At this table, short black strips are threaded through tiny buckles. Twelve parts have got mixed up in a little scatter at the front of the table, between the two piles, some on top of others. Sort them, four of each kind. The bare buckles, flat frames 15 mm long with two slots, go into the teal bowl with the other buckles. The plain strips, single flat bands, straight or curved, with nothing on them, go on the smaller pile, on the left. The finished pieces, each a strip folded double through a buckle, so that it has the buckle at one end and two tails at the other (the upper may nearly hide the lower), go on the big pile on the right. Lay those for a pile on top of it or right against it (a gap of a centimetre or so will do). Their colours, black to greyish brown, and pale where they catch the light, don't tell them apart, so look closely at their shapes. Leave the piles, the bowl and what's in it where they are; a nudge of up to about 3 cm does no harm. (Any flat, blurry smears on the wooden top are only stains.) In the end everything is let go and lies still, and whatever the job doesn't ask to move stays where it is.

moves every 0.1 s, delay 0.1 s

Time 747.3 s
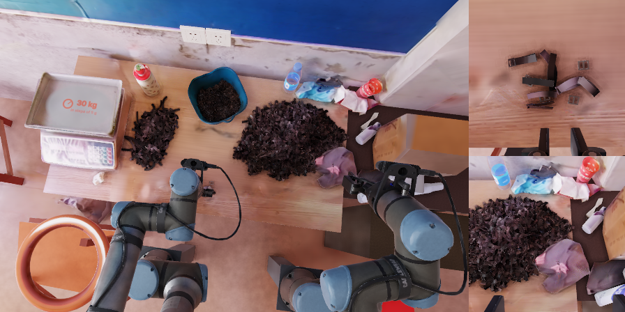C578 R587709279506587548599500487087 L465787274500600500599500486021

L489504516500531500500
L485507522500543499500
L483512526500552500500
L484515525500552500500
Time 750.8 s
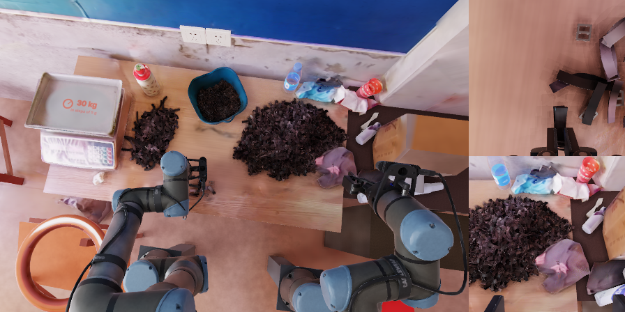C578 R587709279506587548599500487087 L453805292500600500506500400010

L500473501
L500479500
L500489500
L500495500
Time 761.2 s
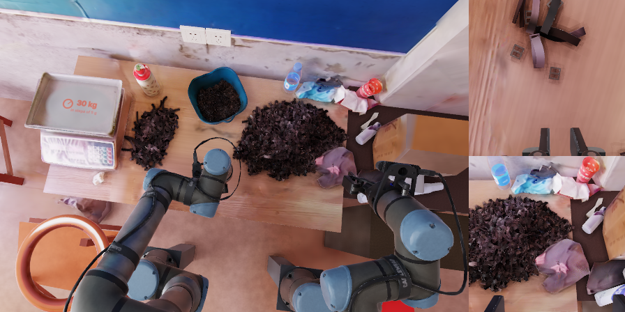C578 R587709279506587548599500487087 L485796288500600500483500599020

L462513483500492500500
L473510488500496500500
L489505495
L495502497
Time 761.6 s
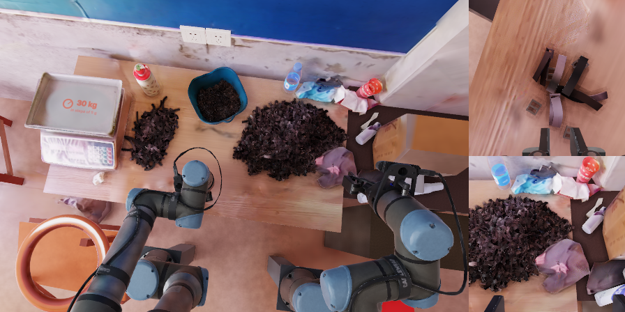C578 R587709279506587548599500487087 L472801282500600500474500596020

hold
hold
L499505499
L498510500
L497518500
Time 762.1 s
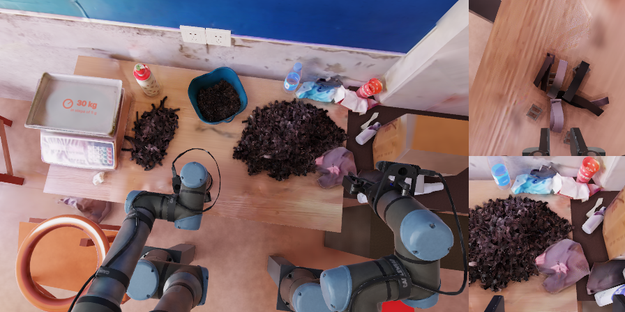C578 R587709279506587548599500487087 L471802282500600500473500596020

L497521500
L498521499
L499518499
L499512499
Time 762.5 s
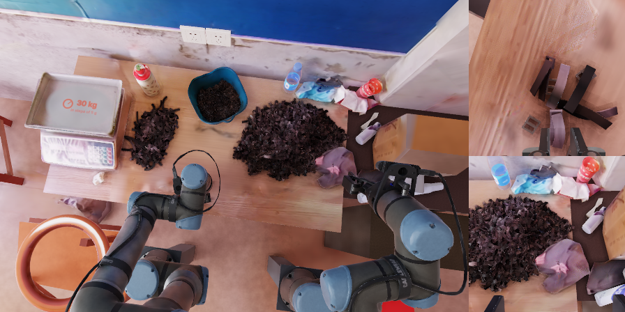C578 R587709279506587548599500487087 L471808282500600500473500596020

L499508499
L499504499
L500502499
L499501499500500500480
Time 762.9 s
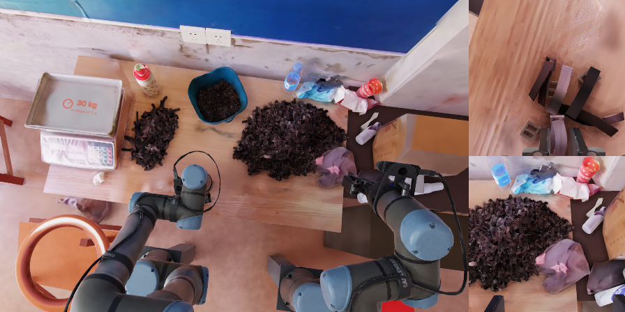C578 R587709279506587548599500487087 L471811282500600500473500596020

L499500500500500500480
L499500500500500500480
L500500500500500500488
L500496500500500500488
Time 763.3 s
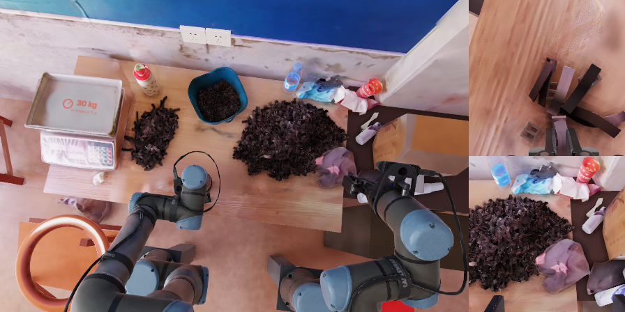C578 R587709279506587548599500487087 L471811281500600500474500596012

L500492500500500500488
L500482500
L500476501
L500469501
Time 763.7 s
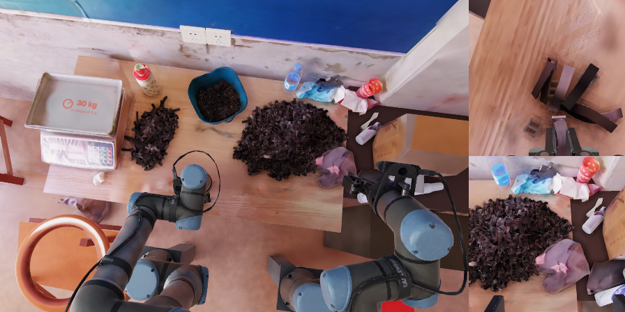C578 R587709279506587548599500487087 L471807281500600500474500596012

L500468501
L500473501
L500479501
L500490500
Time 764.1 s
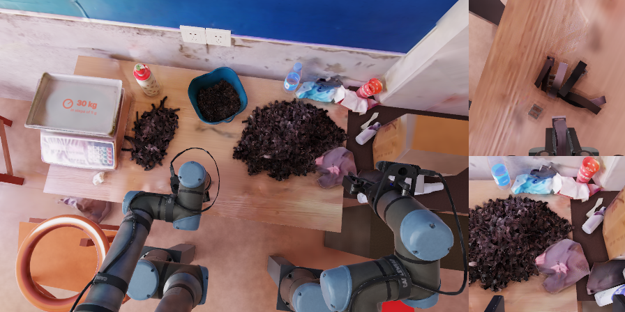C578 R587709279506587548599500487087 L471797281500600500474500596012

L500495500
hold
hold
L509497506
L517493511500502500490
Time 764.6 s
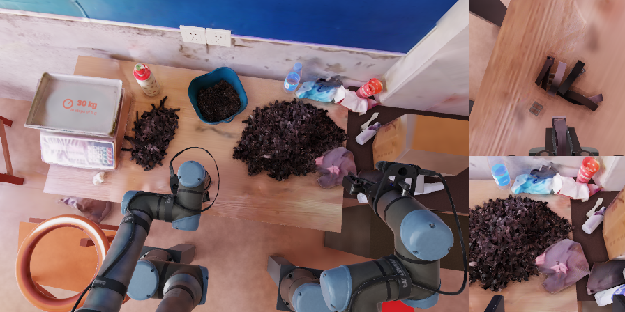C578 R587709279506587548599500487087 L471795281500600500473500596012

L538488524500504500490
L552486532499507500490
L564487540499507500490
L564489539500507500490
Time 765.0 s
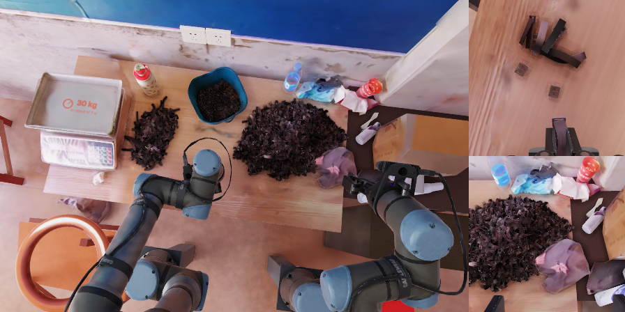C578 R587709279506587548599500487087 L484791291500600500479500598012

L564492539500507500490
L565493539500507500490
L565496540499507500490
L565498540500507500490
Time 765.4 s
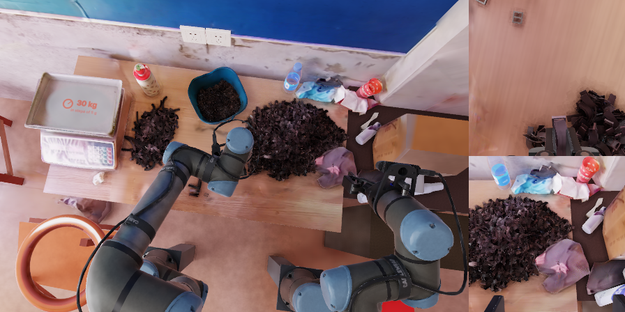C578 R587709279506587548599500487087 L507788305500600500488500599012

L564502539500508500490
L564505539500508500490
L556510534500506500490
L548512529500505500490
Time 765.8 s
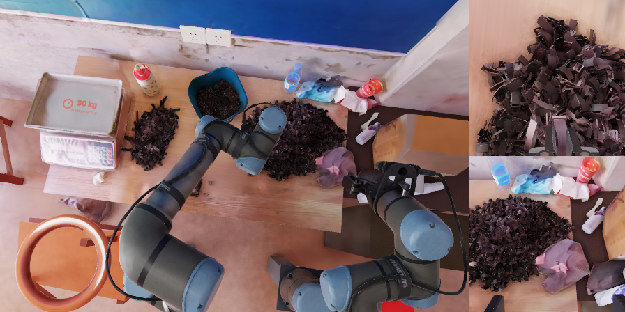C578 R587709279506587548599500487087 L530788320500600500497500600012

L531512517499503500514
L520510511499502500510
L508507504499501500510
L504504502
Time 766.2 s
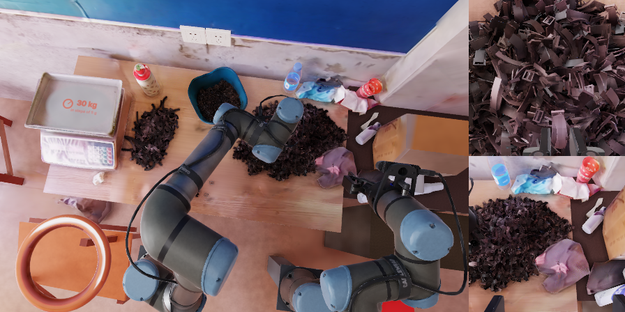C578 R587709279506587548599500487087 L541792326500600500500500600021

hold
hold
hold
L493496494
L485491488500502500500
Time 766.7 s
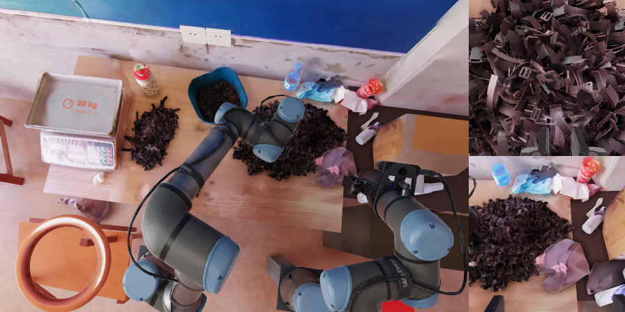C578 R587709279506587548599500487087 L541793327500600500501500600022

L463489473501504500500
L448490464501506500500
L436496456500507500500
L437499456500507500500
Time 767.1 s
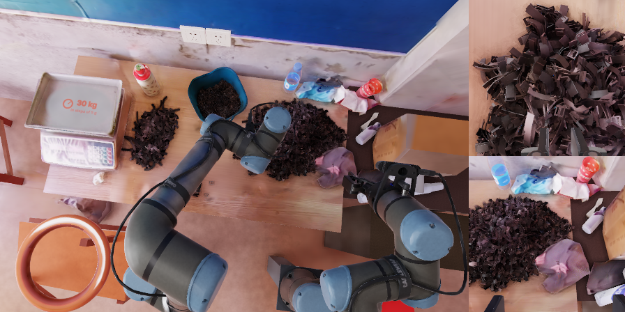C578 R587709279506587548599500487087 L528790316500600500506500600022

L437505455500507500500
L437507455501507500500
L437510456500507500500
L438511456500507500500
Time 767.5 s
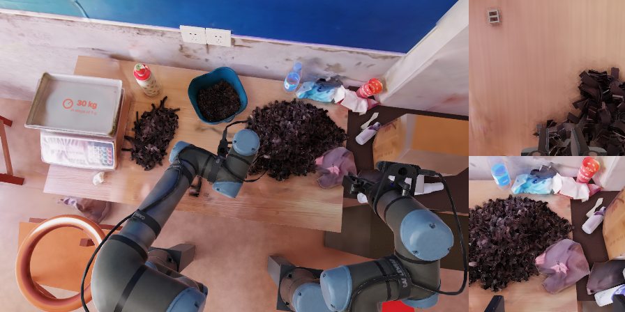C578 R587709279506587548599500487087 L506792300500600500515500599022

L438513456500506500500
L438515456500507500500
L444516461500506500500
L450515465500506500500
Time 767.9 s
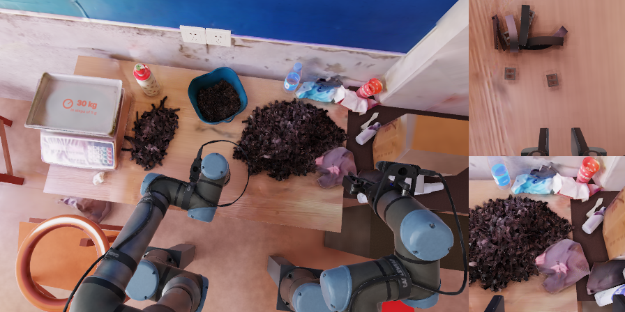C578 R587709279506587548599500487087 L484797284500600499524501597022

L465512475501503500500
L476508483
L490504493
L495502497
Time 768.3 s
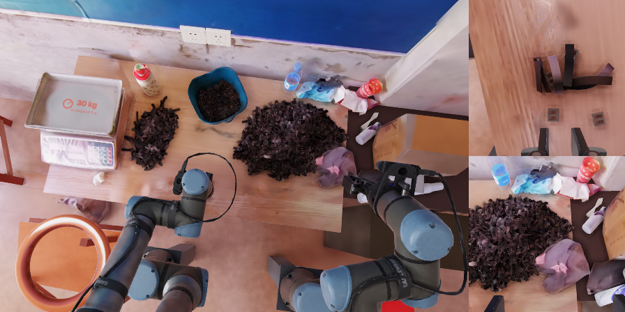C578 R587709279506587548599500487087 L472801275500600500528500596022

hold
hold
L499506500
L499512500
L499520499
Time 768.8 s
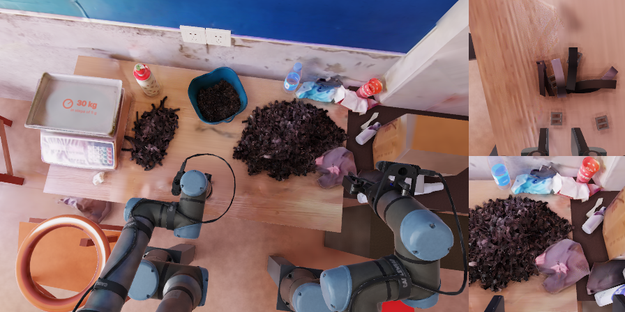C578 R587709279506587548599500487087 L471802275500600500528500596022

L499523499
L499523499
L499520500
L499513500
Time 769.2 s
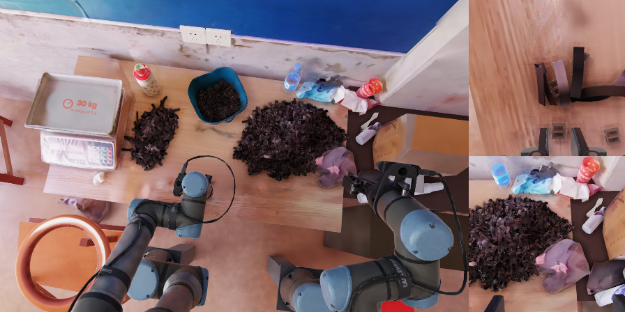C578 R587709279506587548599500487087 L471809275500600500528500596022

L499508499
L500503499
hold
hold
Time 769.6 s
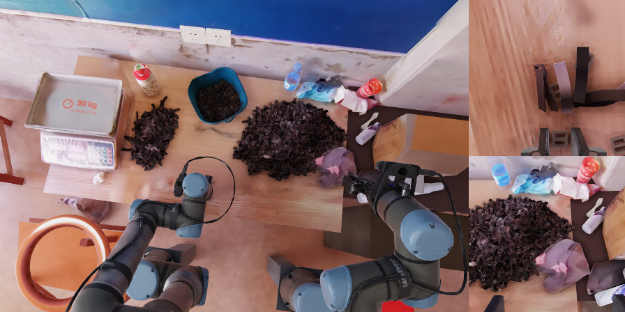C578 R587709279506587548599500487087 L471812275500600500528500596022

hold
L499500500500500500478
L499500500500500500478
L500500500500500500478
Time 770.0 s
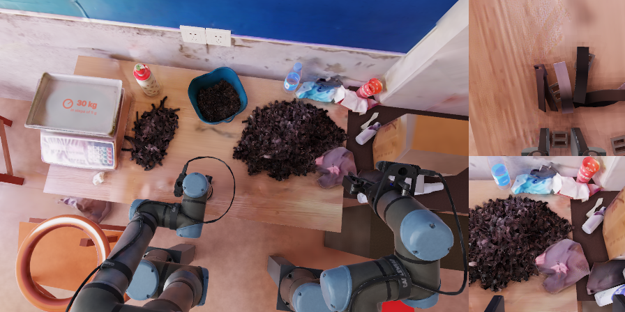C578 R587709279506587548599500487087 L471812275500600500528500596016

L500500500500500500489
L500496500500500500489
L500492500500500500489
L500481500
L500474501
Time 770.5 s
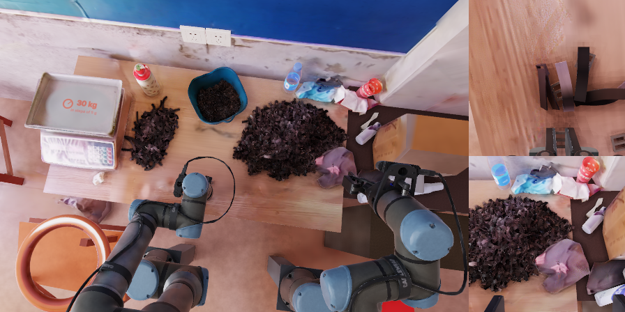C578 R587709279506587548599500487087 L471811275500600500528500596011

L500467502
L500466501
L500471501
L500477501
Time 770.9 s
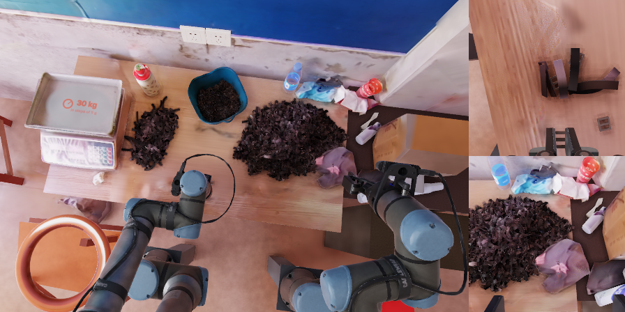C578 R587709279506587548599500487087 L471800275500600500528500596011

L500488501
L500494501
hold
hold
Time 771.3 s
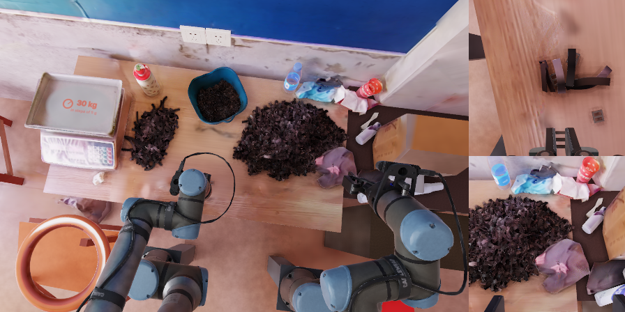C578 R587709279506587548599500487087 L471795275500600500528500596011

L501494509
L502488518
L505478539500499500490
L506472554500498500490
L508469567500497500490
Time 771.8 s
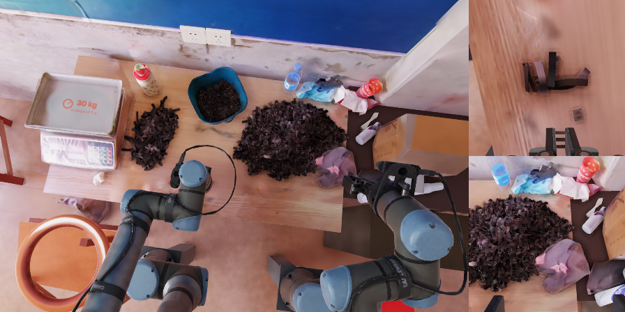C578 R587709279506587548599500487087 L472790283500600500527500596011

L508472568
L508477569499498500490
L508480570499498500490
L508484571500497500490
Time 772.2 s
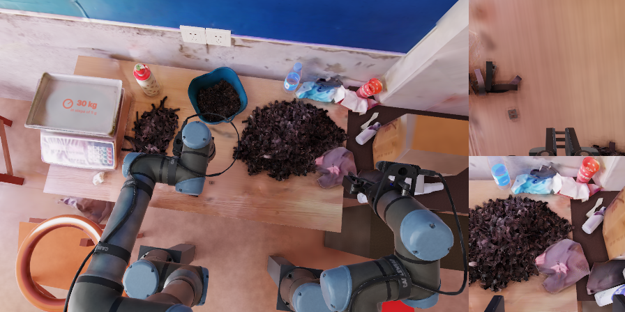C578 R587709279506587548599500487087 L475780308500600500525500597011

L509487572
L509495572500497500490
L509500573
L508510572499497500490
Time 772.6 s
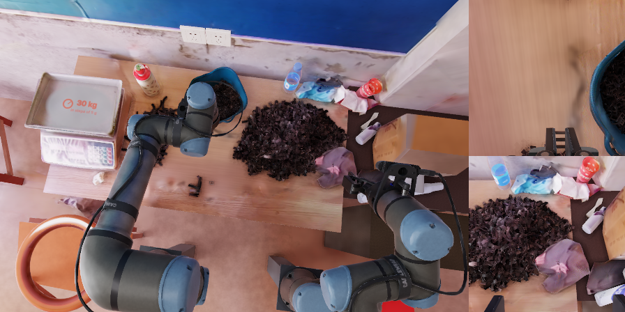C578 R587709279506587548599500487087 L478776334500600500522500598011

L508516571
L507531564500497500490
L507541559
L505546544500498500490
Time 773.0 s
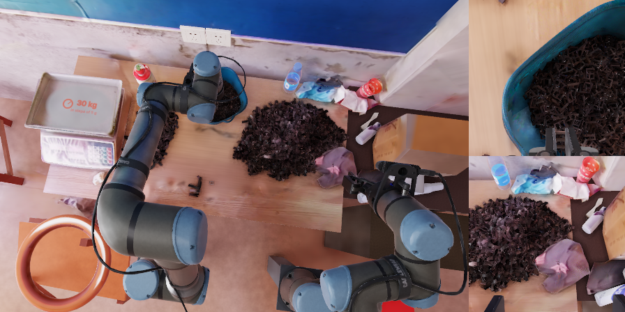C578 R587709279506587548599500487087 L481783359500600500519500598011

L504544533500498500490
L502533516500498500514
L501524510500499500510
L500510504500500500510
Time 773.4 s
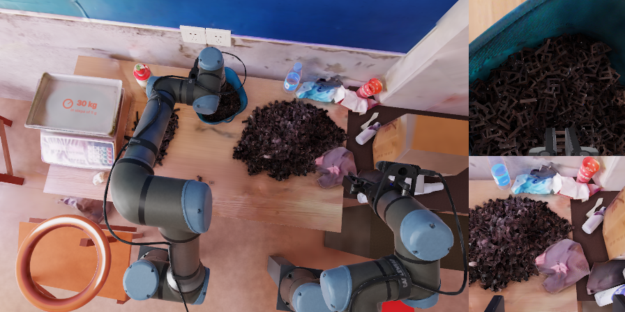C578 R587709279506587548599500487087 L482798369500600500517500599015

L500505502
hold
hold
hold
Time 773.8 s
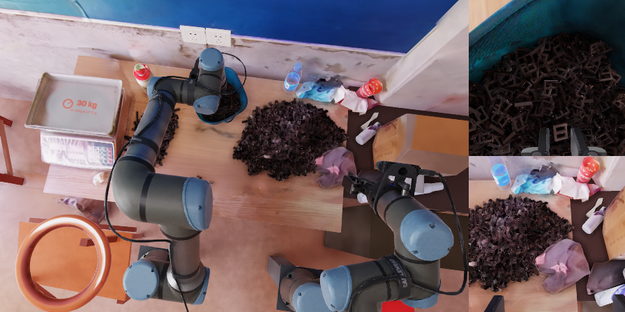C578 R587709279506587548599500487087 L482799370500600500517500599021

L499490497
L499481494
L498461478500499500500
L497450465500498500500
L496452446500497500500
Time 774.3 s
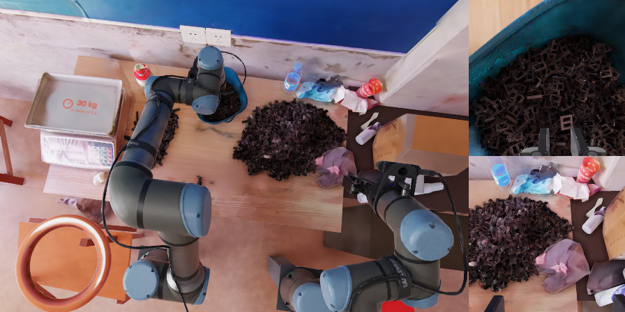C578 R587709279506587548599500487087 L482791366500600500516500599021

L496464438500497499500
L496483429
L496492428500498500500
L495506427500498500500
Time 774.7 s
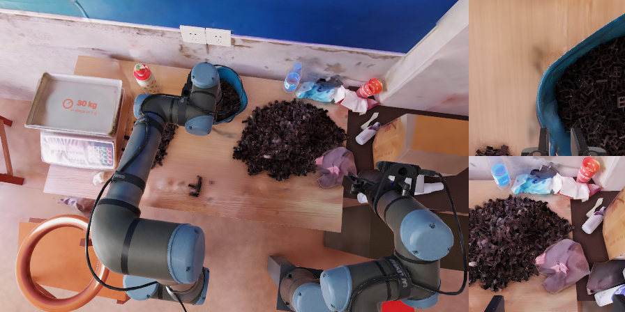C578 R587709279506587548599500487087 L480779344500600500513500599021

L495512427500497500500
L495520429
L495524430500497500500
L496529432
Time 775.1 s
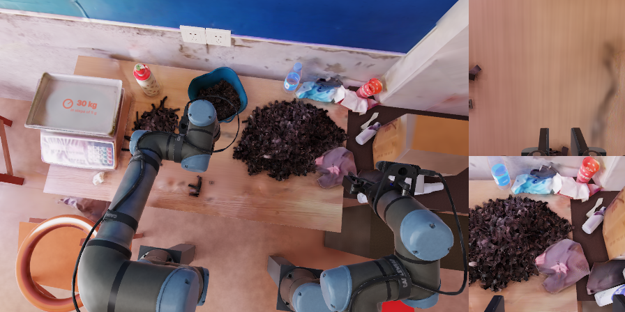C578 R587709279506587548599500487087 L478784318500600500510500600021

L496531433500497500500
L496532441
L496531448500498500500
L498523464
